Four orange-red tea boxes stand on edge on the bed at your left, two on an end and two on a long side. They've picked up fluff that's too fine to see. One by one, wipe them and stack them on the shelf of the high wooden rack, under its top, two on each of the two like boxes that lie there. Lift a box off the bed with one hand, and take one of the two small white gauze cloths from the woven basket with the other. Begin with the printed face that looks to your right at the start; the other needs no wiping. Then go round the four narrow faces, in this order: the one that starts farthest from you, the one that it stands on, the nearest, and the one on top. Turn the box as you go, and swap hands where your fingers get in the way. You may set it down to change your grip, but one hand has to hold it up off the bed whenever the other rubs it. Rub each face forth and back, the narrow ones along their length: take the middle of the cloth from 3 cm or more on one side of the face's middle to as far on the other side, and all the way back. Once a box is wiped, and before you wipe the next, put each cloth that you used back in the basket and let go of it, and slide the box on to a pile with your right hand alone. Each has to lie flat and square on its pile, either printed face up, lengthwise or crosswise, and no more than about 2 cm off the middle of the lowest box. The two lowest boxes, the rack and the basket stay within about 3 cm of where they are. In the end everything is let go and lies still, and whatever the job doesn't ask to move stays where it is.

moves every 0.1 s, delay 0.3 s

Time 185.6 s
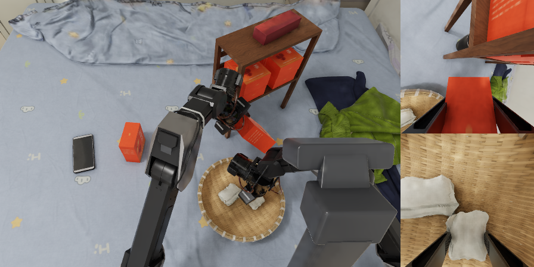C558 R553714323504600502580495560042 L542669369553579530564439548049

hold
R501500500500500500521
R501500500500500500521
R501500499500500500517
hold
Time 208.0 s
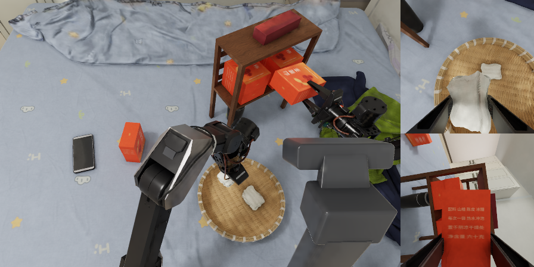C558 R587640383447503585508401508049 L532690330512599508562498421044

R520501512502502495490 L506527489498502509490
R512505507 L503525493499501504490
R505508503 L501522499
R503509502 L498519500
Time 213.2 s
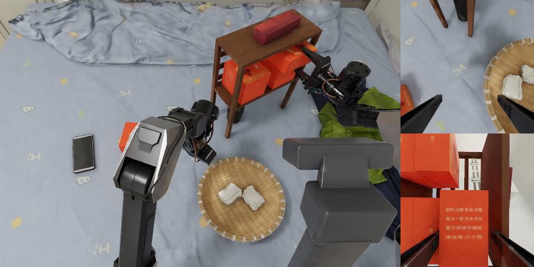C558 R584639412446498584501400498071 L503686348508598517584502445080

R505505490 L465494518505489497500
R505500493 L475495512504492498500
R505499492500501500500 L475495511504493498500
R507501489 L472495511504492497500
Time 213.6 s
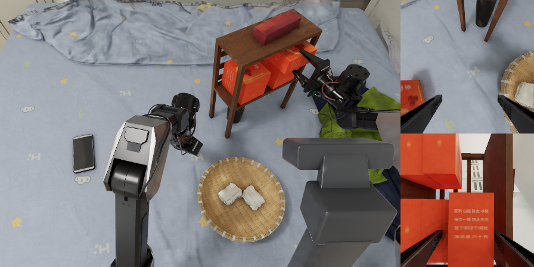C558 R584641410446499584500400499071 L493684354510597523589501455080

R508502487500502500500 L463494514504489498500
R507500491 L474495509503492498500
R503499496495500508500 L474495509504493498500
R502498499491500516500 L469494510505492498500
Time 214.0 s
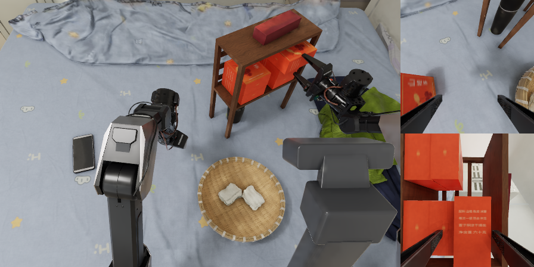C558 R586642406447499585500400499071 L482683359510595529594501465080

R502499500490500518500 L462494510505490499500
R501500499493500511500 L474496506504493500500
R501501499491500514500 L474496505504494499500
R501500500486500523500 L469496506504494499500
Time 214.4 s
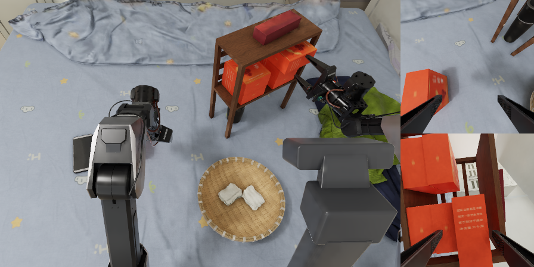C558 R587641405447498585518402509071 L470681363509593536597500475080

R501500500485500525500 L460496507505492500500
R501499499491500516500 L473497505503494499500
R500499499489500520500 L474500505503495500500
R501500500482500530500 L470502507504495500500
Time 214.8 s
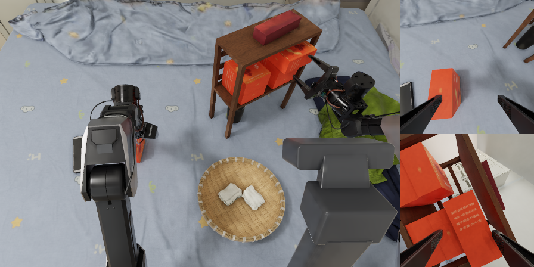C558 R587642405448499585545415527071 L458679365507590542599500484080

R500500500485499525500 L470503507503495500500
R500499499484499528500 L484512507501497500500
R500500499479499537500 L497519511
R499499499480500535500 L502516506
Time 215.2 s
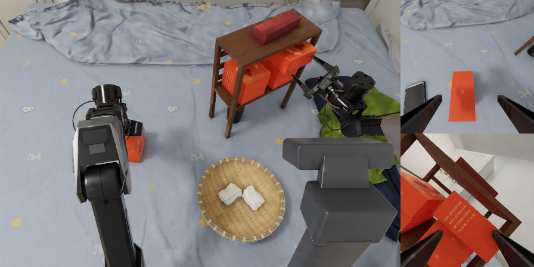C558 R588642405448499585569441541071 L447679367504588547600501491080

R499500499482500529500 L503510501
R495499506491499516500 L502502500
R492499513498500503500
R494500511
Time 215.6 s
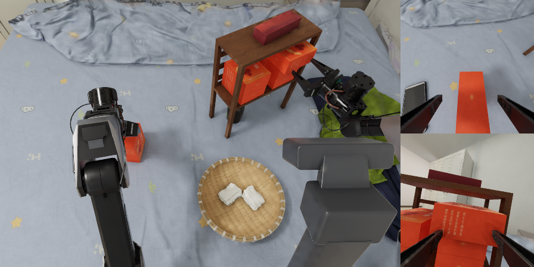C558 R588641405448499585585496552071 L446684369504588547600501491080

R493507509
R493507510
R492508511
R495508508
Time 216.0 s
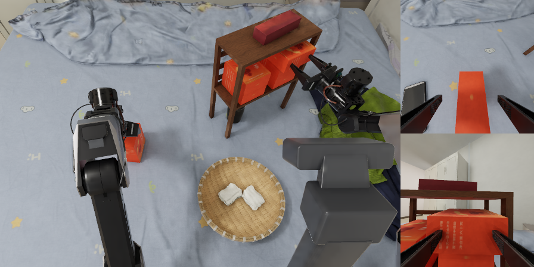C558 R586639409448497585586499552071 L446684369504588547600500491080

R496507506
R495507506
R495507507
R495507507
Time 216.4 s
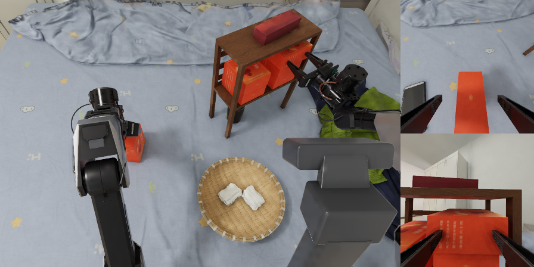C558 R584639412448497585585499552071 L446684369504588547600500491080

R495507507
R496507504
R498506502
R499506500
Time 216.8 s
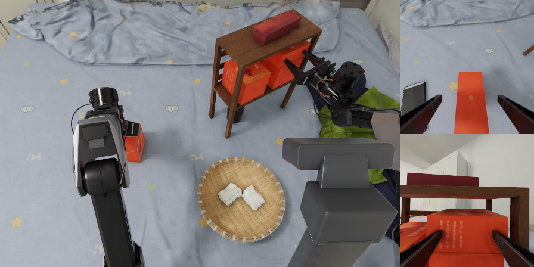C558 R582639414448497585585499552071 L446684369504588547600500491080

R499505500
R499505500
R499505500
R499505500
R499504500
R499504500
R499503500
hold
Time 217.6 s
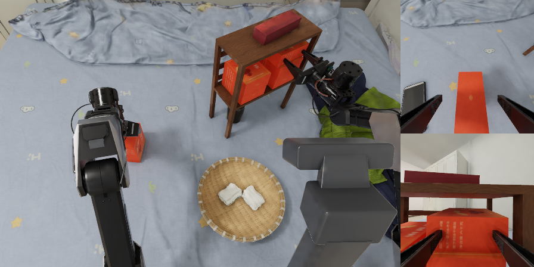C558 R582639415448498585585499552071 L446684369504588547600500491080

hold
hold
hold
R504500494
